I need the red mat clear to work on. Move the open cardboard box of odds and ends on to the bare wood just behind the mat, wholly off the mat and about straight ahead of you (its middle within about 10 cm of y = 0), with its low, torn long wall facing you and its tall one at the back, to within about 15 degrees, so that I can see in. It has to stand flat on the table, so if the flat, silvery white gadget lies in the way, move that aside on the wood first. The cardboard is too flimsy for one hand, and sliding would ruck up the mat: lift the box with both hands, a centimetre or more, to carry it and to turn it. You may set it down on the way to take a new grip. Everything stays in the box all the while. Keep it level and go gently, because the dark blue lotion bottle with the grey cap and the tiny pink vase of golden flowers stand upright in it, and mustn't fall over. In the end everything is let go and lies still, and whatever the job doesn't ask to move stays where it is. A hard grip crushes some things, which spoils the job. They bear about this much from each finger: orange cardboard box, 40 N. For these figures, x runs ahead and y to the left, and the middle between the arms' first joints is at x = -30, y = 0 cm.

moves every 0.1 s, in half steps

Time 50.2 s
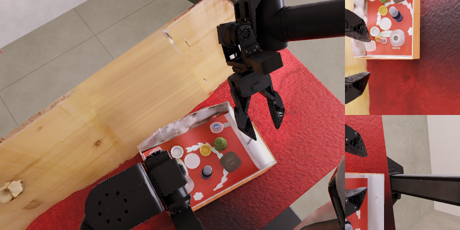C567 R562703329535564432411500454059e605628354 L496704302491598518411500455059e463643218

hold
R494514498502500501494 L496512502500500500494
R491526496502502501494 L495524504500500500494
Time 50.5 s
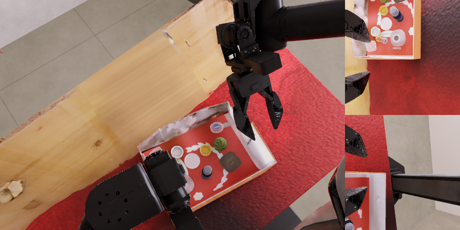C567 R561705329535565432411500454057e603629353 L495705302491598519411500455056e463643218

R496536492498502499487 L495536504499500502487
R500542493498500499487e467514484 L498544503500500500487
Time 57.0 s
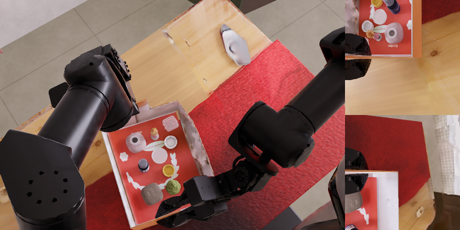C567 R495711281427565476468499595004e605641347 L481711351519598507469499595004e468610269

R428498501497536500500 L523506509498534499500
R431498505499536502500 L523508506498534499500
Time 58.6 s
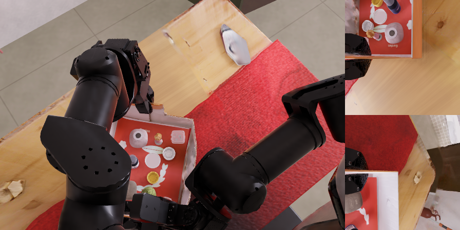C567 R469716285425564513518500598004e588656323 L490716353520598497517499599004e479616278

R498512503 L502518497
R498516503 L501520496
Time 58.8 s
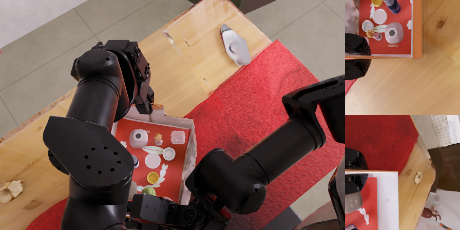C567 R469717285425564513518500598004e588657323 L490717353520598497517499599004e480617278

R498512503 L501518496
R498508503 L502512497
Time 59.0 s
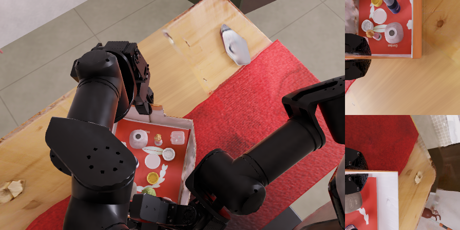C567 R469718285424564513518500598004e588657322 L490718353520598498517499599004e480617278

R500506503 L503510495
R500504503 L503508495
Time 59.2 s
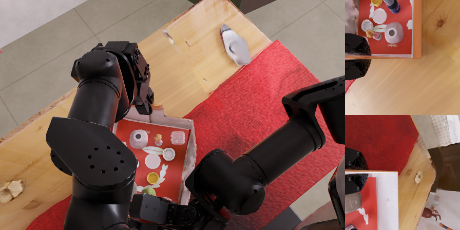C567 R469718285424564514518500598004e588657322 L490718353520598498517499599004e480617278

R500504503 L503508495
R500504503 L503508495
R500504503 L503508495
L503506495
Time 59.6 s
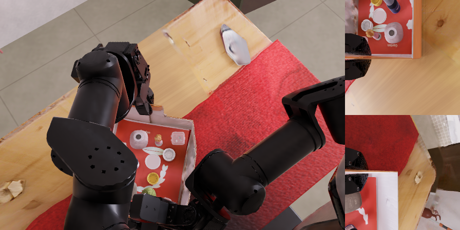C567 R468718285424564513518500598004e588657322 L490718353520598498517499599004e480618278

L502504497
L501504498
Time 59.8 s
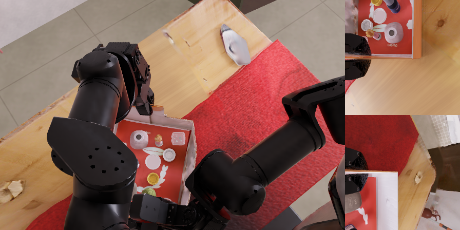C567 R468718285424564513518500598004e588657322 L490718353520598497517499599004e481618278

hold
hold
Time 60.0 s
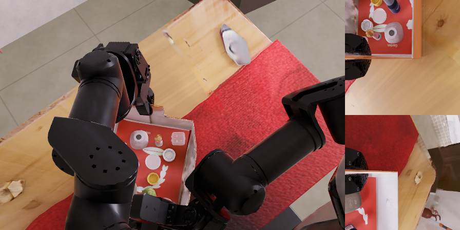C567 R468718285424564513518500598004e588657322 L490718353520598497517499599004e481618278

hold
hold
R500502503501500498517 L500502497498500499516
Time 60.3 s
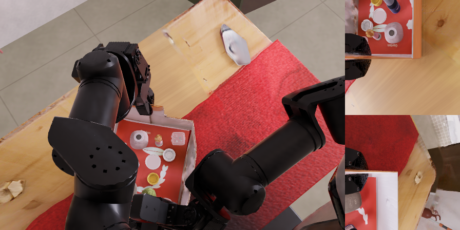C567 R468718285424564513518500598005e588657322 L490719353520598497517499599005e481618278

R500502503501500498517 L500502497498500499516
R500500503500500500513 L500502500500500500513
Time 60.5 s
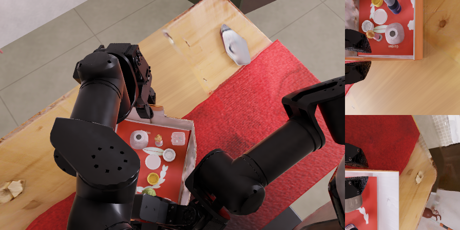C567 R469718285425564514518500598017e588657322 L491719352521598496517500598016e481618278

R498498499500500500505 L495496504502500501505
L496496502
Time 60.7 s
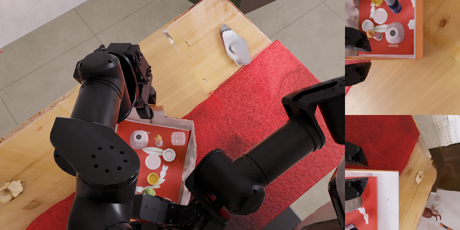C567 R469718285425564514518500598020e588657322 L491719352521598497518500598019e481618278

L494498501
L496500499
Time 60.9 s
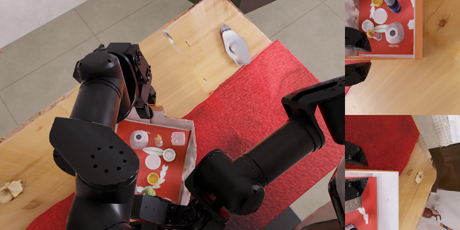C567 R469718285425564514518500598020e588657322 L491719352521598497518500598019e481618278

hold
R500476500500500500525 L496476502500492500526
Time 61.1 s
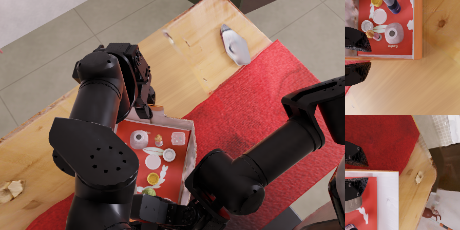C567 R469718285425565514518500598023e588657323 L491719352520598497516500599022e480617278

R503452500500500500525 L493450503500484500526
R500440500499500502519 L487438505503474500519
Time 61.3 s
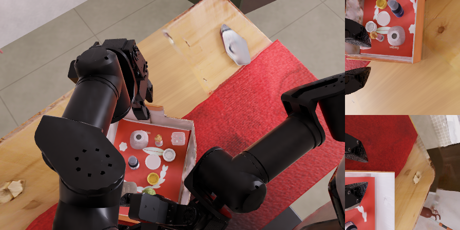C567 R469713285425565514518500598041e587656324 L489713352520598498508500600041e476613276

R503446502499500502508 L484442506504466498507
R509456508 L475452497504464498500
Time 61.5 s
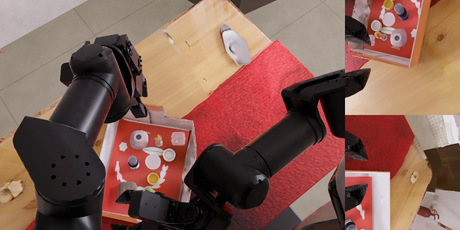C567 R470708285425565513518500598045e588655325 L487708353520598502494499600045e471609273

R512466514 L469458493504464498500
R518480520 L462470481503464500500
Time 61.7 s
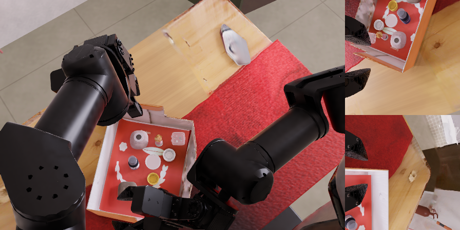C567 R471705286425565513518500598046e589654327 L483705352520598506481498598045e467606269

R521488522501500498500 L461478473503462500500
R524496529 L458484459504462498500
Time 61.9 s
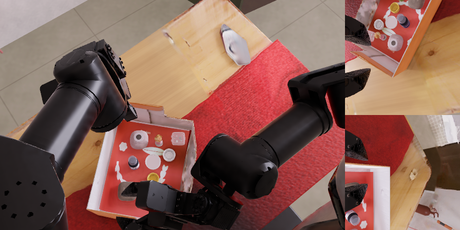C567 R474704289425565514518500598046e591654329 L478703348518598510466497594045e463604264

R524496532e533502516 L453486452504464498500
R515498520e524504507 L473490469501480498500
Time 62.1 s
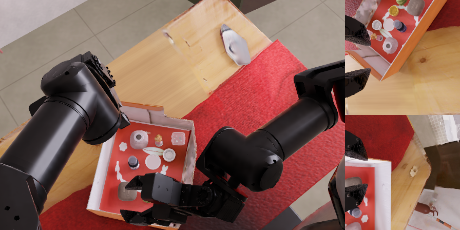C567 R476704292425565514518499598046e594653331 L473702344517598513456496590045e459603259

R516500519 L478490468501480498500
R524500524 L473488455503472500500
